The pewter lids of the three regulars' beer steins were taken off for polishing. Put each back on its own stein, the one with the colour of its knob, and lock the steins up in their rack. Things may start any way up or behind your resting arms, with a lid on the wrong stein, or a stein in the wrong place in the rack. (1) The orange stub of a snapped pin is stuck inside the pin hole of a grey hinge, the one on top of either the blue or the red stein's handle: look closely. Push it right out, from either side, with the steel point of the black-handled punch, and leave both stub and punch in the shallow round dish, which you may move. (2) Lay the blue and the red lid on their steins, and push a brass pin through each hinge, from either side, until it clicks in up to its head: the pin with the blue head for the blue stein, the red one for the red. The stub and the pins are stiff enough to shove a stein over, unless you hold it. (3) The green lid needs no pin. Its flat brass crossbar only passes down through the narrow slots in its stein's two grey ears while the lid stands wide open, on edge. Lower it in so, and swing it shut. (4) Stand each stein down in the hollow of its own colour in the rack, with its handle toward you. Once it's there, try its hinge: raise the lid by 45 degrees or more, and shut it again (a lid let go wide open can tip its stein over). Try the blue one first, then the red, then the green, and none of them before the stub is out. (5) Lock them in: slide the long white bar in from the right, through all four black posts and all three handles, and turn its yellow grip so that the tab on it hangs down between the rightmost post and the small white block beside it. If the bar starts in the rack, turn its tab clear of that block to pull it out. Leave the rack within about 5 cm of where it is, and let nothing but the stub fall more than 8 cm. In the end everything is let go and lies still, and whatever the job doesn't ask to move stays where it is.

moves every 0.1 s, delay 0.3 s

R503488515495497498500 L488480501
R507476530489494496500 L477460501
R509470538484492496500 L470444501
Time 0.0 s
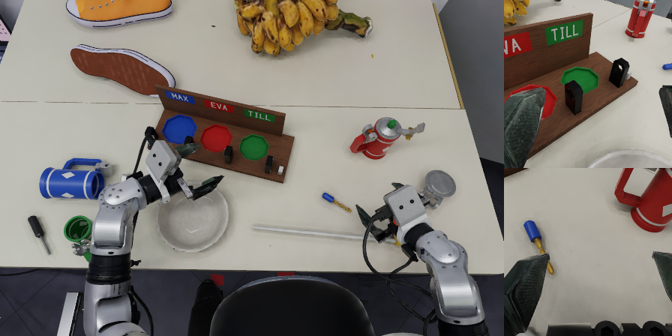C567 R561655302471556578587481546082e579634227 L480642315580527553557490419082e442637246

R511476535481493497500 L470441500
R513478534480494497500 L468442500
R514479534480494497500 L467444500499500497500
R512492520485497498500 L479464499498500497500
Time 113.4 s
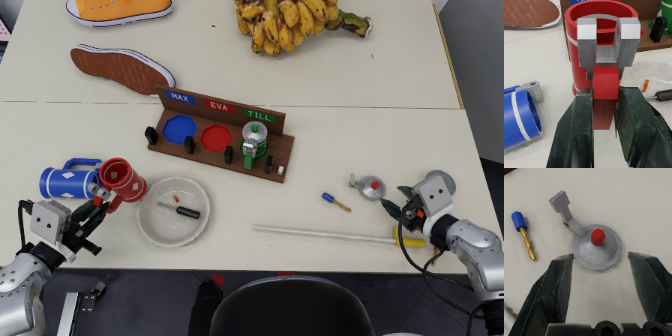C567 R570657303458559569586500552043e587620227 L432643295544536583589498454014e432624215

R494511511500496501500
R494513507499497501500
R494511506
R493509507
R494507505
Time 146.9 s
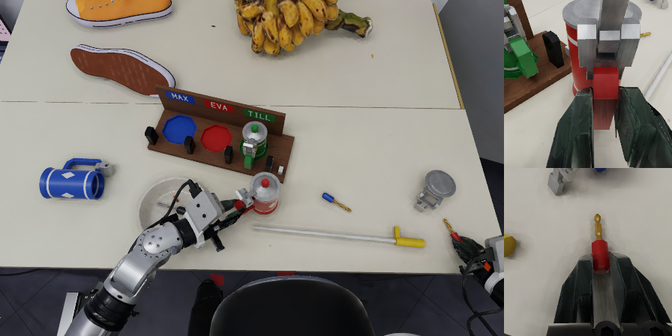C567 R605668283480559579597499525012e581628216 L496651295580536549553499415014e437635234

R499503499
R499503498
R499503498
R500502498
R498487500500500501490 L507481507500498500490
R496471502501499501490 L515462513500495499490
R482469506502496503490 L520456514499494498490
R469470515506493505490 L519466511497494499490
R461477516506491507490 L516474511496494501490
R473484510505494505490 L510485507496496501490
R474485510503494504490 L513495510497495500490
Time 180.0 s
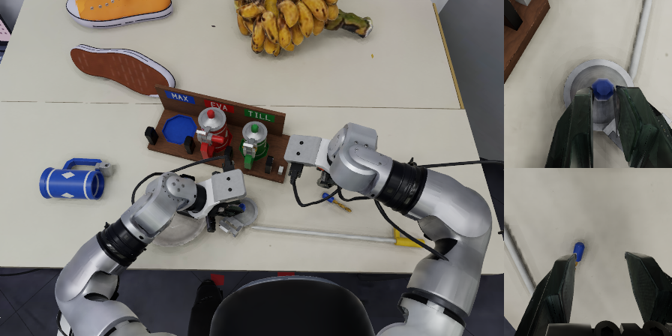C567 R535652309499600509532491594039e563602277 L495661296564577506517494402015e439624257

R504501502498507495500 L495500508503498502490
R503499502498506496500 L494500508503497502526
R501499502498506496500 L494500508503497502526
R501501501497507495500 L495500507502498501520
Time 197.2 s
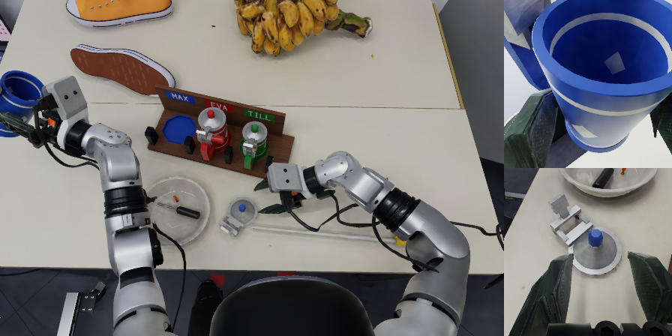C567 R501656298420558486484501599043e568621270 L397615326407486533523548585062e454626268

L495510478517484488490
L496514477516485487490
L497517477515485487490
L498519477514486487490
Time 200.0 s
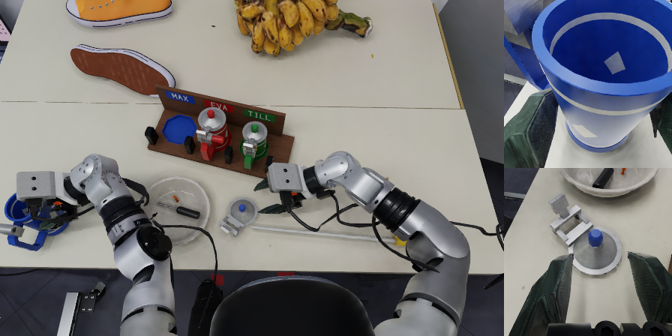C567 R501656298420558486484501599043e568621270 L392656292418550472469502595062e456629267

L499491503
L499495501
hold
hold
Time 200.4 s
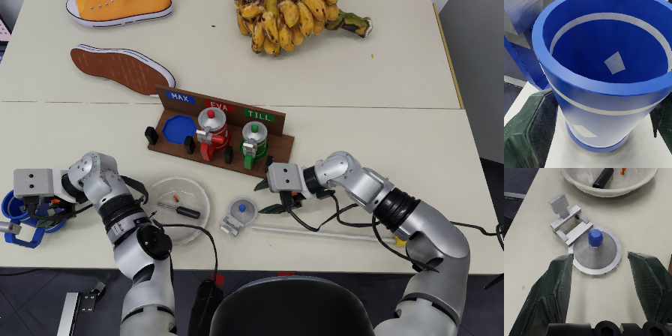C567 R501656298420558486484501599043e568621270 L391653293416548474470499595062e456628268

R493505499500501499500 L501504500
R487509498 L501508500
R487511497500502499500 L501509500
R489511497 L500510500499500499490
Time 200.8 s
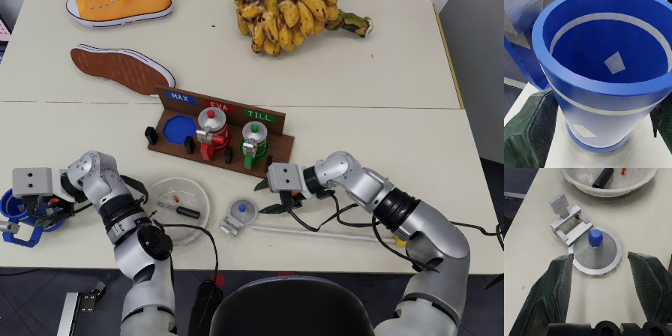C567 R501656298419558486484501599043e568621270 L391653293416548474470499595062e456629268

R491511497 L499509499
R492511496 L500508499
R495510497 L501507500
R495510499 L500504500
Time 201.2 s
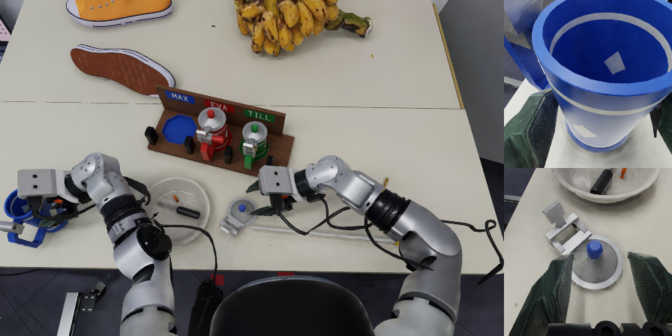C567 R497658297419557488485500599043e566622271 L392656293416548474470500595062e456628268

R494510498 L500504500
R494510498 L500504500
R496510498 L501504500
R498508499 L501504500500500499521
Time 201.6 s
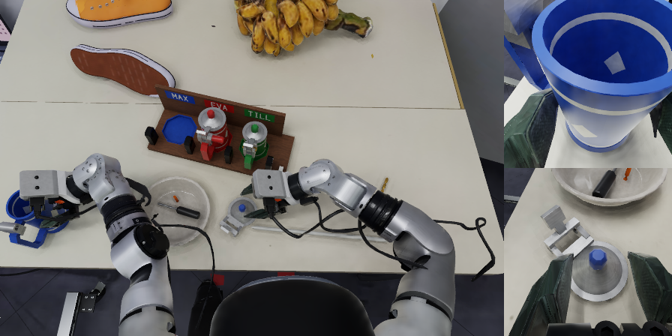C567 R494659296419557488485500599043e564624271 L391657293416547473469500595062e455627268

R500507499 L501504499500500499521
R500505499 L501504499500500499517
R500505499
R500505498
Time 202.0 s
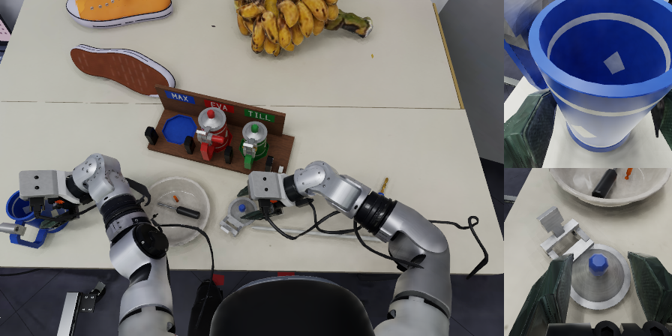C567 R493661296419558488485500599043e563625271 L391657293416548473470500595079e455627268

R500504498
R500503499
R500502499500500499460
R500501499500500499460
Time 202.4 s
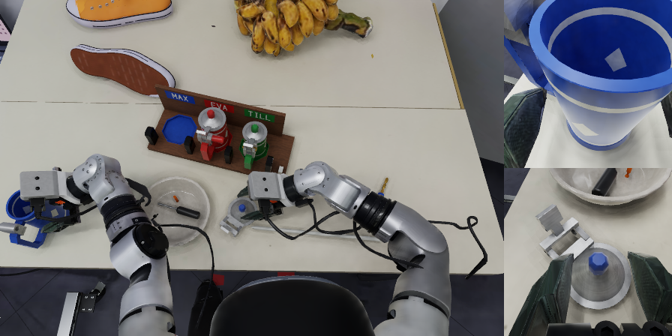C567 R492661296419558488485501599043e563625271 L392658293417548473469500595081e455627268

R500501499500501499472
R500500499500500500486
R500500500499500500486
R501500500499500500486
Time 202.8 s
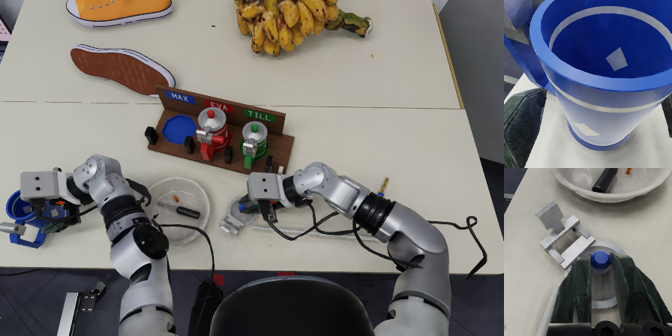C567 R492662296420559488486501599015e563625271 L392658293417548473469500595081e455628268

hold
hold
hold
hold
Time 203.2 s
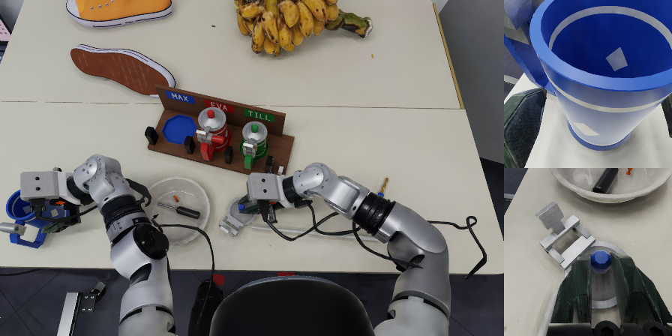C567 R492662296420558488486501599015e563625271 L392658293417548473469500595081e456628268

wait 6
L513493504
L525487507
L531479509501501502500
L527472508502502505500
L516467507504508509461
L505465506507512513461
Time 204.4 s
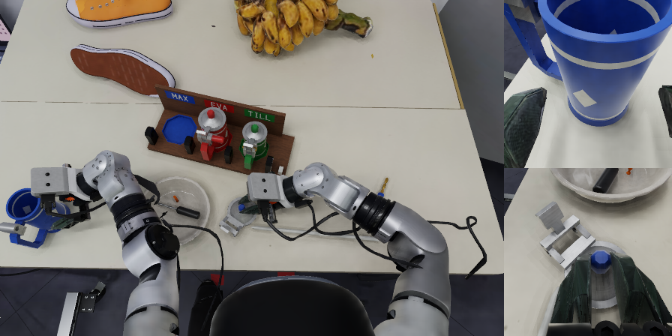C567 R492662296420559488486501599015e563625271 L399656296417550475471500596081e461631268

L499463507509515515475e516516489
L500462509511516515494e513514489
L500463507510516515500
L499464506509517515500
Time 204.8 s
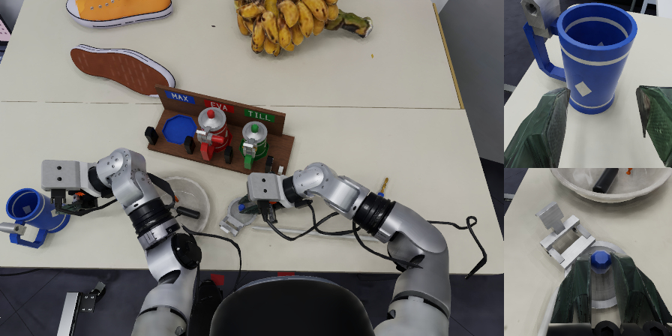C567 R492662296420559488486501599015e563625271 L403648297411542485480493598046e467635266

L501465508507519514500
L502467507506521513500
L502471506503522511500
L501473505501523509500
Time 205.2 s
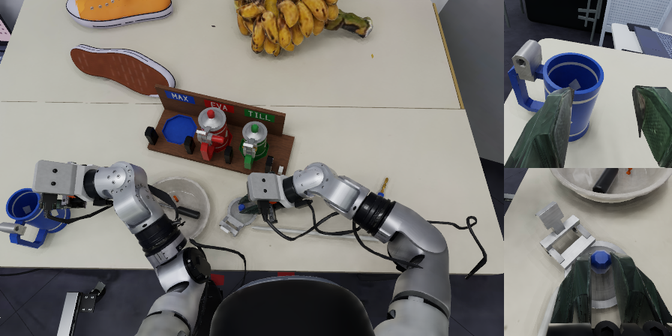C567 R492662296420559488486501599015e563625271 L402637299404527507502481598043e470641261

L501478503498523508500
L501481501496523507500
L501485500493523506500
L499487498492522505500
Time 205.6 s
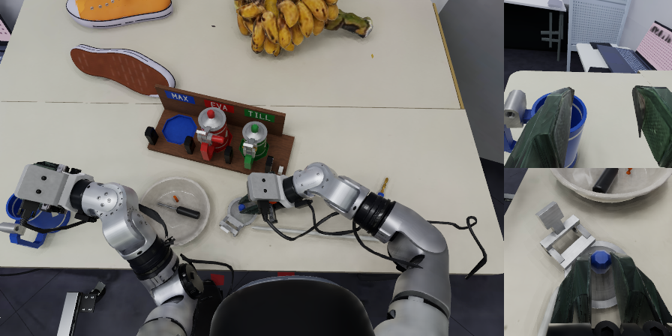C567 R492662296420559488486501599015e563625271 L401626299407512534532482593043e464645254

L498491496490521504500
L498493495490521503500
L498495494489520502500
L497496493488520502500
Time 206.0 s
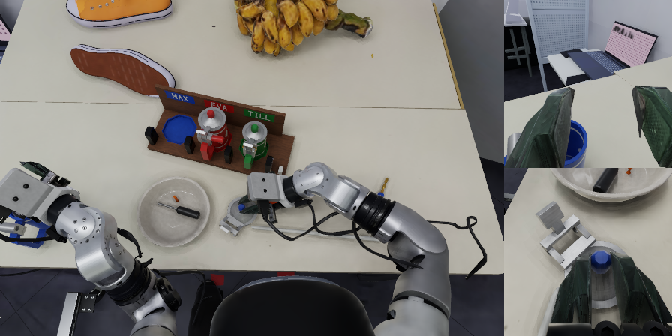C567 R492662296420559488486501599015e563625271 L401620298418509557557494582043e455645248

L496497491488519502500
L495498490488519502500
L494501489488519501500
L493501488488519500500
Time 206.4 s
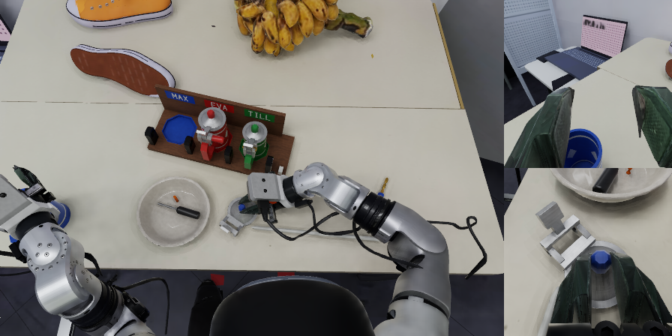C567 R492662296420559488486501599015e563625271 L400617296434514574575509566043e444640240

L492500487490519499500
L491499486491518499500
L489502484492518498500
L488503482493518498500
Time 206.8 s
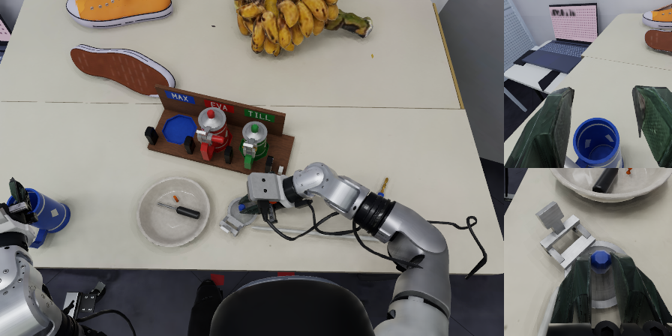C567 R492662296420559488486501599015e563625271 L399618293453528584588520542043e435633228

L486510478494518496500
L484515475494517495500
L485508481498509497500
L486510483499506496500
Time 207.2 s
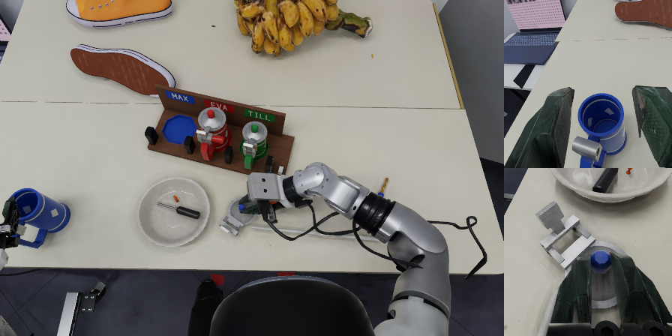C567 R493662296420559488486501599015e563625271 L397624287477541588597519516043e432625217

L487517481499506494500
L485526477497507493500
L487519482498504495500
L488515484498503496500
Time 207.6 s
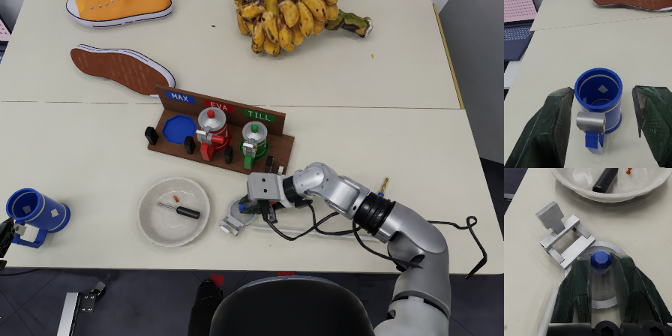C567 R493662296420559488486501599015e563625271 L395630281493546589599512502043e432623213

L490512486498503497500
L489512486498503497500
L490509488499502498500
L491506490500501498500
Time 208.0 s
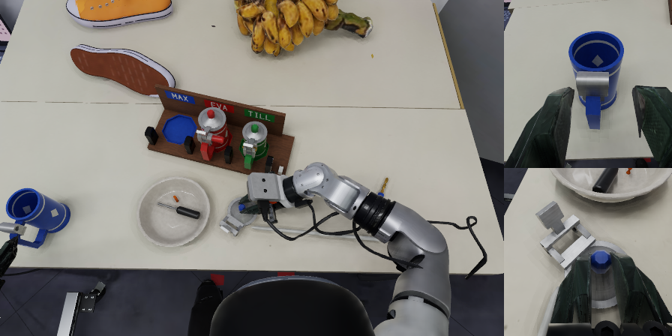C567 R493662296420559488486501599015e563625271 L393638277502549587600505495043e432623213

L492504491500500499500
L492501492500500499500
L492501493500500499500
L492501493500500499500
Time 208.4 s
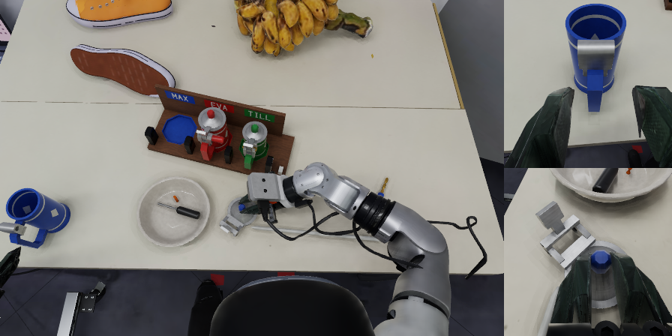C567 R493662296420559488486501599015e563625271 L392644274508551586600500491043e431622215

L493502492
L493499493500500500500
L494496496e498492500
L494496496
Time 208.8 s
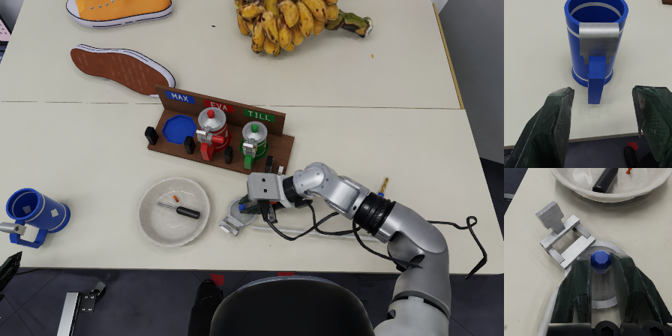C567 R493662296420559488486501599015e563625271 L391647272512552585599497488043e430621218

L496493498502498501500
L495492499503497501500
L495491500503498501500
L496493500503498500500
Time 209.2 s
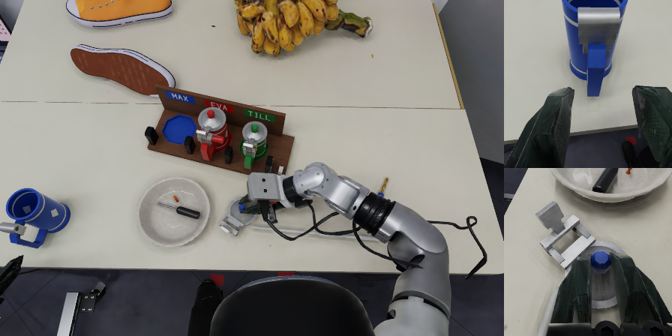C567 R493662296420559488486501599015e563625271 L391648271513553584599497487043e429620218

L497496499
L498497500
L499498500
hold
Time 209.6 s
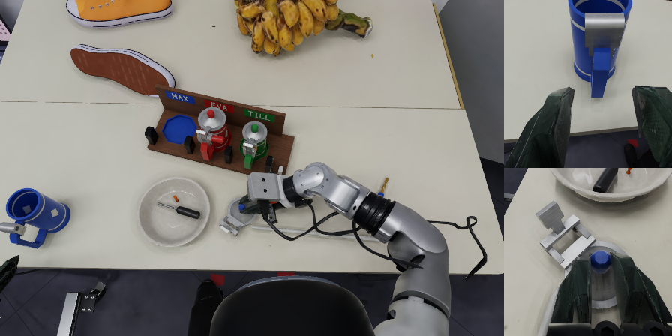C567 R493662296420559488486501599015e563625271 L390646271511552585599497489043e429620218

hold
hold
hold
hold
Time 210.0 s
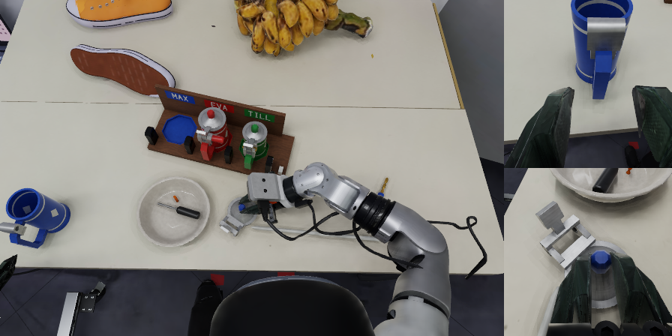C567 R493662296420559488486501599015e563625271 L390646271511551585599498489043e429620218

hold
L502506507
L504510513
L504512513
L504513510498501500500
L503513509
L502513507
L502511505
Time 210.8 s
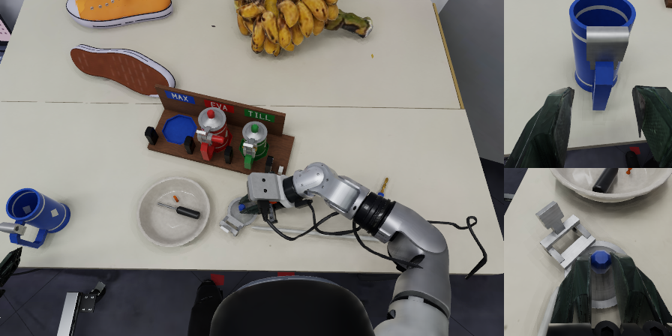C567 R493662296420559488486501599015e563625271 L390647275511550586599498489043e429621220

L502510505
L502510506
L502510506
L502510505
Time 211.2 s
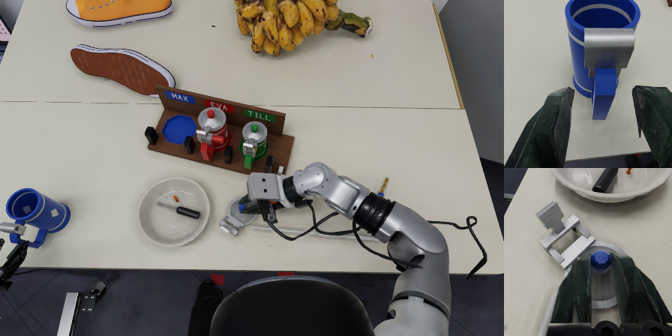C567 R493662296420559488486501599015e563625271 L391649278511550586599498488043e429622222

L502508503
L502507501
L501506500498501500460
L502505500498501500460
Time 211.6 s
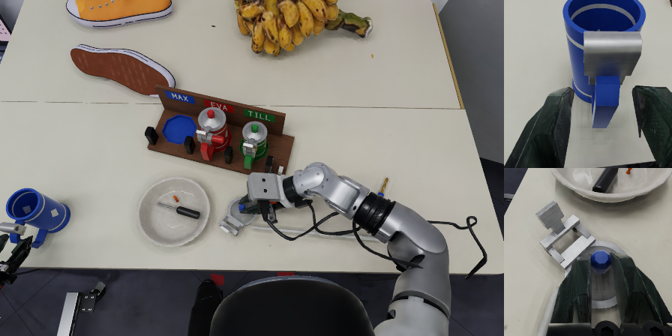C567 R493662296420559488486501599015e563625271 L391651280511550586599497488043e429622224

L501505499498501500472
L502504499498501501487
L501504499498501500487
L501503499499501500487
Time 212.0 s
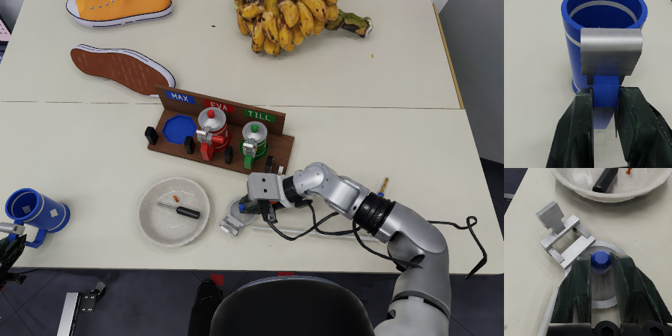C567 R493662296420559488486501599015e563625271 L391651281511550586599497488014e429622225

L501504499
L501503499
L501503499
L501503499
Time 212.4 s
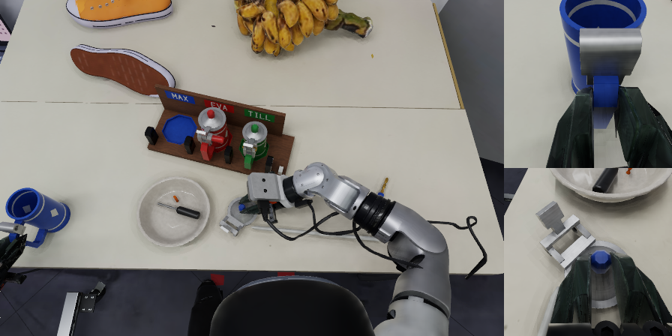C567 R493662296420559488486501599015e563625271 L391651281512551585599498487014e429622225

L501503499
L501503499
L501503499
L501503499
R500486500 L502488499
R501471499 L503473499
R504463494495502500490 L517470506500504499490
R504461489492502501490 L530471516503509498490
R507466487489503501490 L538474521505512499490
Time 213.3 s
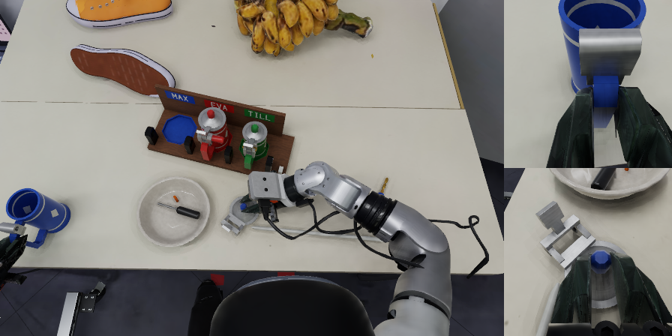C567 R495660297422562489488502599015e564623271 L392651279512555582599497487014e429622223

R508468487489504501490 L538479518505511498490
R509468486489504500490 L540481517505511497490
R510468486489504500490 L541481517505511497490
R504476490492502501490 L529484512505508498490
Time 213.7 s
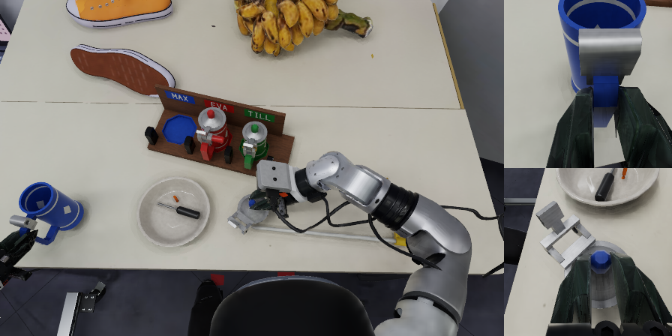C567 R499650294423562487495514599015e569616271 L403646283522556579597494477014e429621219

R505477490492502501490 L529486509505508498490
R507474490491503500490 L534487509505509497490
R511470488489504499490 L542485511506511496490
R506477490492502501490 L530487509506508497490
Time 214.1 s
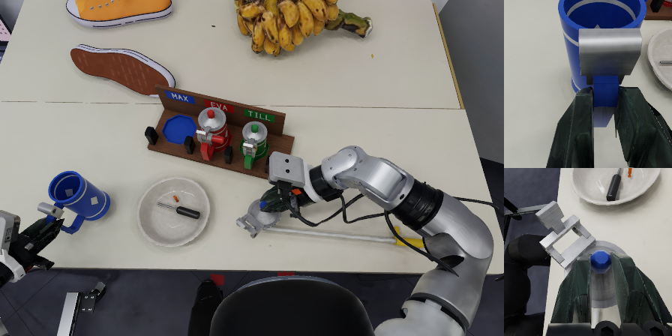C567 R504642291424563484501526597015e572611270 L414643287532554578594491467014e430622218

R507478490491502501490 L530487508506508497490
R508475489490503501490 L534486508507509496490
R512470489489505500490 L543485509507511495490
R507478492492503501490 L531486507506508497490
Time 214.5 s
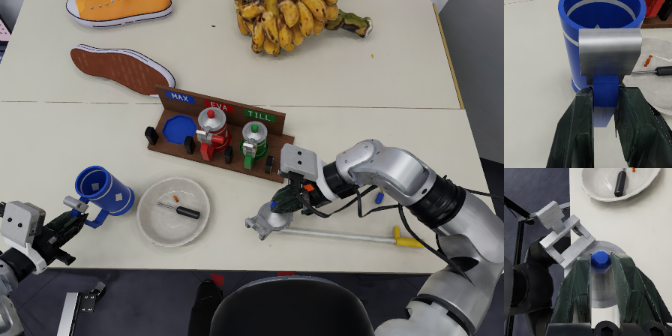C567 R508636289426564481508537593015e574606269 L425642289541552575590489458014e431624217

R507478492491503501490 L531488507506508498490
R509475492489503501490 L535489507506509498490
R512469491487504501490 L543488508507512497490
R507478493491502502490 L530489506505508498490
